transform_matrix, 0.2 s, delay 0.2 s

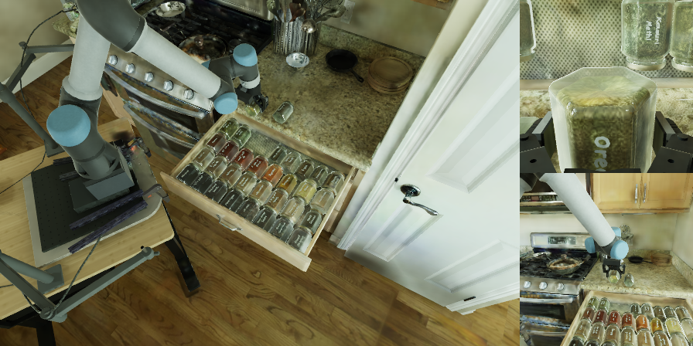R 635 -3 90, 15 8 -99, -49 87 0, 62. Camera 230 -829 1017, 24 48 -84, 88 -47 -1
matrix: -0.859 -0.490 0.149 0.635 -0.483 0.872 0.083 -0.003 -0.170 0.000 -0.985 0.090; gripper: 0.062

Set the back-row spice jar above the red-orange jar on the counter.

matrix: -0.858 -0.491 0.152 0.698 -0.484 0.871 0.082 0.046 -0.173 -0.003 -0.985 0.056; gripper: 0.022
